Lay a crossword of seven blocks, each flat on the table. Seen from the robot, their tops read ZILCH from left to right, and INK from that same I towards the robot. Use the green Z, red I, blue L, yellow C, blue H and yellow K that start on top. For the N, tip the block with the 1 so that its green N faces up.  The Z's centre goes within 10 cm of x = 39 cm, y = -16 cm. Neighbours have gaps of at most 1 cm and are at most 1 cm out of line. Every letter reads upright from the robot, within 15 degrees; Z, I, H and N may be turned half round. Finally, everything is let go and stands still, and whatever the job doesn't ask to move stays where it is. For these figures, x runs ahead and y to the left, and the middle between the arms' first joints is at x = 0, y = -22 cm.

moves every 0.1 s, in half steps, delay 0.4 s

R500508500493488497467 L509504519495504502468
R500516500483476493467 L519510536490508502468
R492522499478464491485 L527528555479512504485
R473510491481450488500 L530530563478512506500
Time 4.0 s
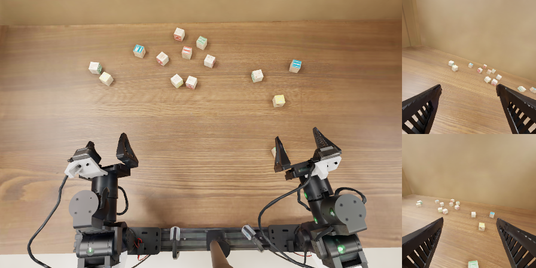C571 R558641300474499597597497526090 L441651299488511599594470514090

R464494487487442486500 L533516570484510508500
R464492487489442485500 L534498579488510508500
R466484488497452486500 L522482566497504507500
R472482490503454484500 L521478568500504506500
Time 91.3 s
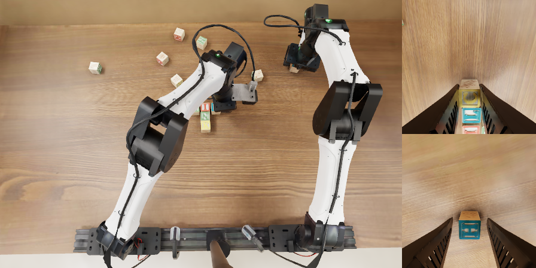C571 R583694379506598521596500473058 L523692340523597500505499400029

hold
hold
R500498500500500500464 L500500500500500500529
R500498500500500500464 L500502500500500500529
R500498500500500500483 L500500500500500500517
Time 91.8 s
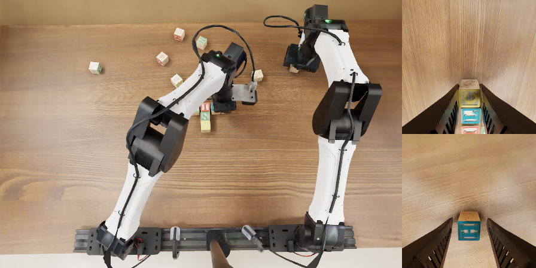C571 R584694379506598521596500473058 L523692339523597500505498400029

R500498500500500500493
R500498500500500500493
R500498500500500500493
R500466500504500500490 L500470500503500497500
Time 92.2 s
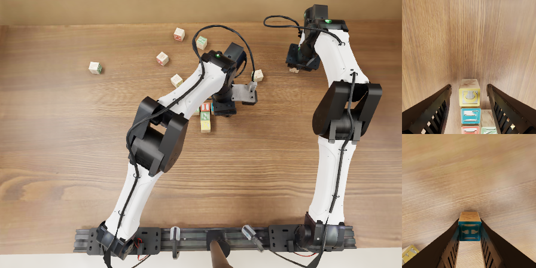C571 R584694379506597521596500473029 L523692339522597499505498400057

R499434502509500499490 L500438500507500494500
R493424497511482500490 L500412500510500491500
R487412495513466499490 L501392503515500489500
R473412491515452500490 L499416497513500490500
R461422484513444499490 L494450489507500494500
R447438471511438500490 L487480479
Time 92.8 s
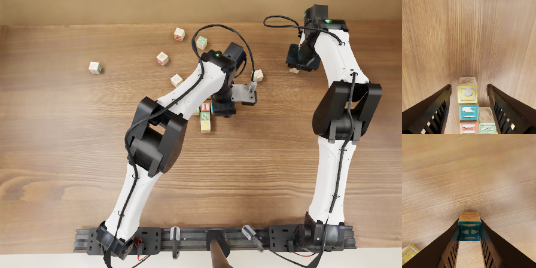C571 R584693378506598520596499474029 L522688339523597500505499400057

R439448465509436499490 L486492477
R427454463508434501490 L485486479
R420456464508434501504 L486476481507500494500
R420458462510434502500 L484474480507500494500
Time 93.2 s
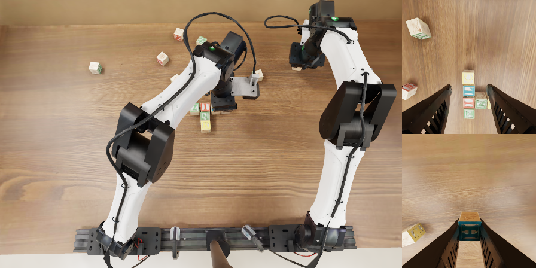C571 R582685375503597526600498494029 L521677337525597504505503400057

R423460461510434502490 L483476478507500494500
R426462460508434501490 L483482478504500495500
R425464462508434501504 L483484478504500495500
R423466461510434502500 L483486478504500495500
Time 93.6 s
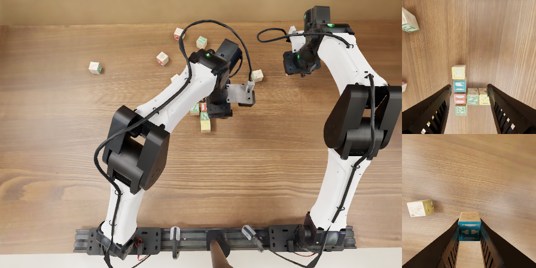C571 R571683367495597525596498527028 L518677331525597504505503400057

R424466459509434504490 L483484478504500495500
R422466459509434504490 L483484478504500495500
R424466459509434504504 L485486479505500493500
R423468457509436504500 L485488479505500493500
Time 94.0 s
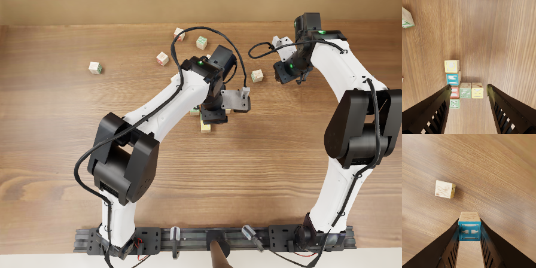C571 R564682361490597523586497551028 L514676326526597505505503400057

R424470455509436504490 L483488478504500495500
R425472456509436504490 L486488477504500495500
R425474456508436506504 L486488477504500495500
R428480455507436505500 L486490477504500495500
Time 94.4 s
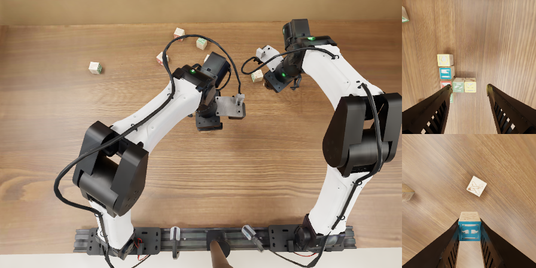C571 R554682354484597519568497574028 L511676322526596506505505400057

R427484452505436504490 L483490478504500495500
R433492452502436505490 L483490478504500495500
R439498455500436504504 L483490478504500495500
R452506465498436504500 L487492479504500495500
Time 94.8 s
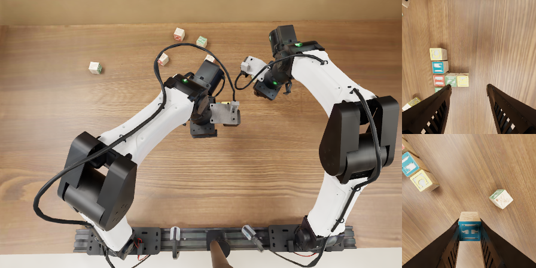C571 R545682348480597515544496590029 L507675316527596506505505400057

R462516471497436503490 L488494482502500494500
R471524486496452505490 L492494488
R476528496498468506504 L496494494
R478522500498480506500 L501494498502500494500
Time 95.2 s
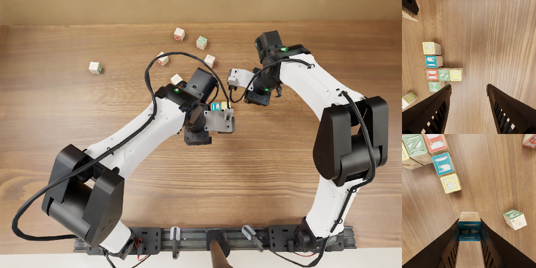C571 R537683341478597507516496599029 L504674311527596507505506400057

R479516498498488506490 L503494499502500494500
R478514500498490506490 L504494500502500494500
R478514500498492506504 L504492500502500494500
R478518501498492506500 L504494500
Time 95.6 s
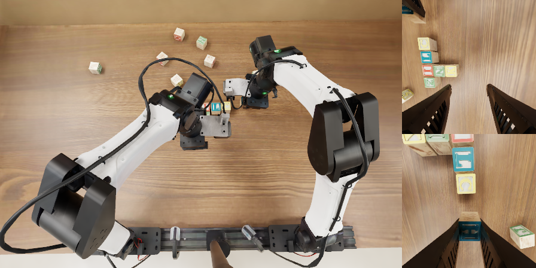C571 R537688339478598501499499600029 L502674309527596508505506400057

R480516502498492506490 L504494500
R480510502500492506490 L504494502
R479502504501494507504 L506494502
R479498504501494507500 L507494505
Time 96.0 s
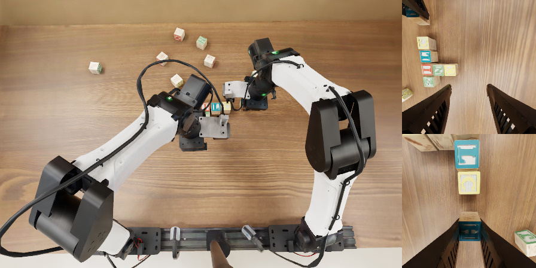C571 R537691339479598498498501600029 L501674308527596508505507400057

R480498502501494507490 L505494504
R480498502500494506490 L507494505
R482498501500494506504 L506496502
R487498501500496506500 L504496502
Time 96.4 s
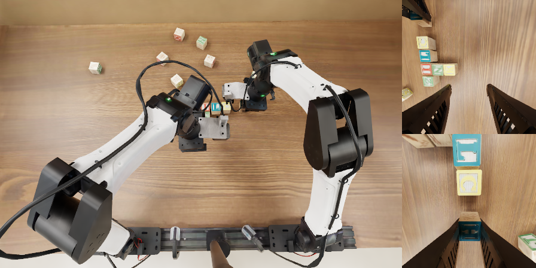C571 R536692339479598498498501600029 L501674308528596508505507400057

R494500500498498504490
hold
R500500500500500500504
hold
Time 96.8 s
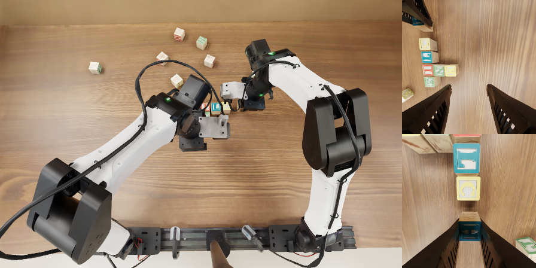C571 R534691339476597498495501600029 L502674309529595508506507400057

R503500499500500500490
R493502497
R486502496498500499504
R481504494
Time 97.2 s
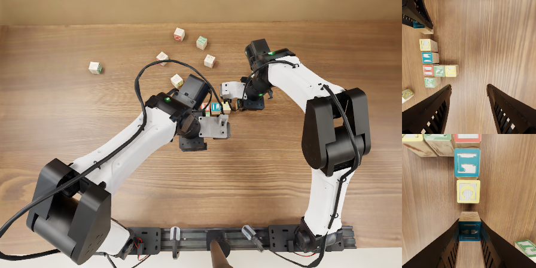C571 R534691339476597498495501600029 L502673308530595508506507400057

R480504496500502500490
R484504497
R490504498498506499504
R496510500
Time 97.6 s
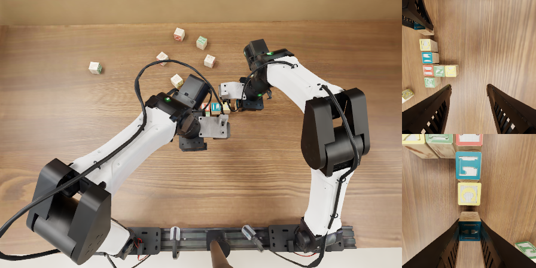C571 R532692339476597497493501600029 L502673309530595508506507400057

R499514502499504497490
R499512502
R501508503501504498504
R501504503
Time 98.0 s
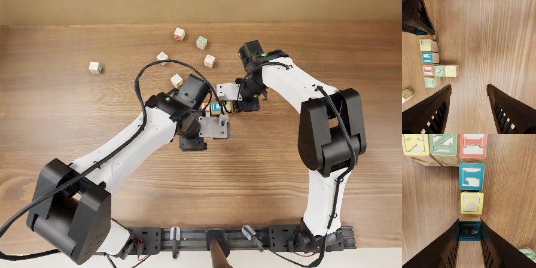C571 R530692338476597497493502600029 L502673309530595508506507400057

R501504503501504498490
R502504501
R502504501
R504504502501504498504
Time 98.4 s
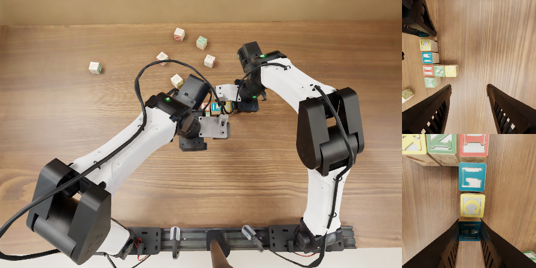C571 R529693338476597496493502600029 L502673309530595508506507400057

R504504500
R505504498499502497490
R504504495
R504504495498500499504
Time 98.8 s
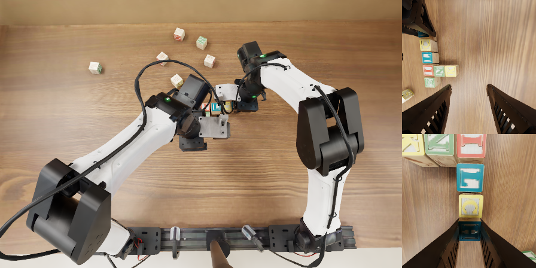C571 R529693339476597497494501600029 L502673309530595508506507400057

R502504494
R502504494498500499490
R502504494
R502502496498500499504
